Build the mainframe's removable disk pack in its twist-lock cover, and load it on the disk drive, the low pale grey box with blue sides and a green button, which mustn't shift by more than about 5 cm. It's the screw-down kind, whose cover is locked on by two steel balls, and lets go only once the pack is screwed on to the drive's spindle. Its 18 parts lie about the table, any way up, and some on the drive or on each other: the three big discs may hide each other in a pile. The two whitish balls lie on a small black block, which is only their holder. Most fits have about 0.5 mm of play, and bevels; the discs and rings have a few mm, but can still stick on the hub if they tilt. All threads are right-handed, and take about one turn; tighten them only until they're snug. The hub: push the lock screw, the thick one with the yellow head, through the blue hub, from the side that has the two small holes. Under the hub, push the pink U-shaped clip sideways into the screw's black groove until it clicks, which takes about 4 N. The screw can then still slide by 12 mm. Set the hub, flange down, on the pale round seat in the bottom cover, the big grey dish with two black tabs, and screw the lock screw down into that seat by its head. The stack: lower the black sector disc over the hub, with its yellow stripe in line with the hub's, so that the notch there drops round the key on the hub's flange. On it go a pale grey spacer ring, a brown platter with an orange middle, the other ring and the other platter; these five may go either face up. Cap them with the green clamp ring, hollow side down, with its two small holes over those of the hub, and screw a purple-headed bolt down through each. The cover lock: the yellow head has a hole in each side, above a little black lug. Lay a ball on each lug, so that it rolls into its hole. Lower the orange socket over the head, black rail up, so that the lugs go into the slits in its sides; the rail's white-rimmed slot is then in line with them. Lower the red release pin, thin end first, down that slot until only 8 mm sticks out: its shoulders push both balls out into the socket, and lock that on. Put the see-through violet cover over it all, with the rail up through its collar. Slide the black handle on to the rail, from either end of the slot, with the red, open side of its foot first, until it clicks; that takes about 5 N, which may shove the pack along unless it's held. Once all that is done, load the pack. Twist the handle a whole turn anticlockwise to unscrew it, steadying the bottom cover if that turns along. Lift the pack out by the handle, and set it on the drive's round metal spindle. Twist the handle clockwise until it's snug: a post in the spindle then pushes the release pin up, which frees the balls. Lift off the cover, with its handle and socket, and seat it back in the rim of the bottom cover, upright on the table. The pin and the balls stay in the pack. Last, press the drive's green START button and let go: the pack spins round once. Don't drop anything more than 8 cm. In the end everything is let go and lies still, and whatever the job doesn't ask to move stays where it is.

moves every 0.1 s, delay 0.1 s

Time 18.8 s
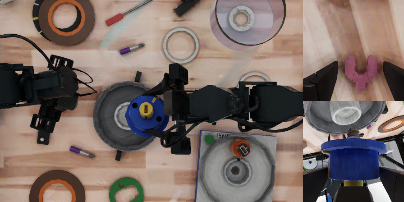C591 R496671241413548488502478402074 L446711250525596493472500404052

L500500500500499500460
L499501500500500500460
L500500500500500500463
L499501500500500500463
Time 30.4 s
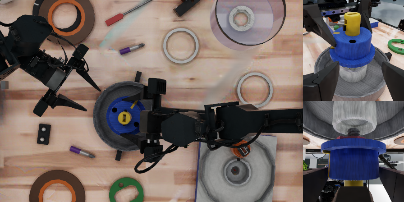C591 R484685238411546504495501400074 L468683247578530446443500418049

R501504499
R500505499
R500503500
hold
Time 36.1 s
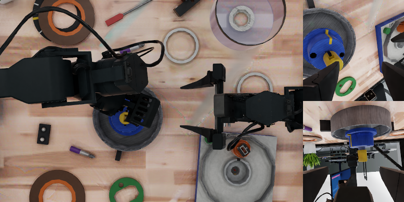C591 R519680245406535498499493400080 L491668241535591478590461482049

L488511491507463531500
L486516492511465528500
L489524495509478518500
L493529499505489510500
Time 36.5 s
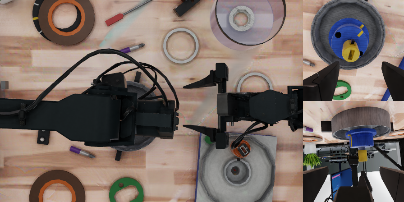C591 R518680245406535498499493400080 L486673238503600499597498524049

L498520500502497503500
L499506499
hold
hold
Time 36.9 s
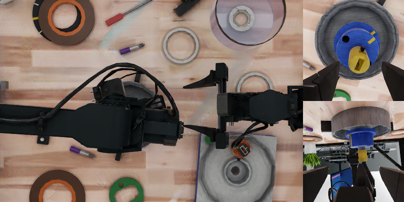C591 R518679245406535498499493400080 L486679237500600500597500526049

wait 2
L500506500
L500512500
L500512500
L500509500
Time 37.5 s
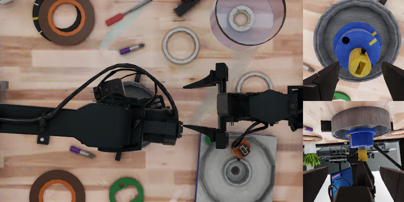C591 R518679245406535498499493400080 L486682237501600500596499526049

L500505500
L500503500
L500500500499500500460
L500500500499500500460
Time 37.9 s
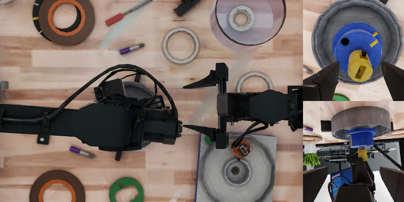C591 R518679245406535498499493400080 L486683238501600500596499526037

L500501499500500500463
L500501499500500500473
L500501499500501500473
L499501500500500500473
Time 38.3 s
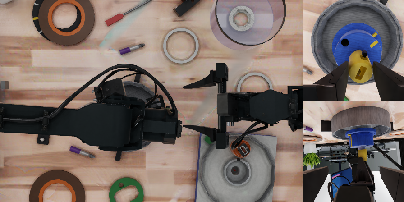C591 R518679245406535498499493400080 L486683238501600500597499526028

hold
hold
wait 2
L500500500501524500490
L500500500501548500490
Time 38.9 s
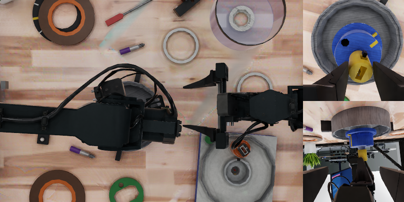C591 R518679245406535498499493400080 L486683238501600500598499518028

L500500500502560500490
L501500500502559500490
L500501500502559500490
L500501501502559500490
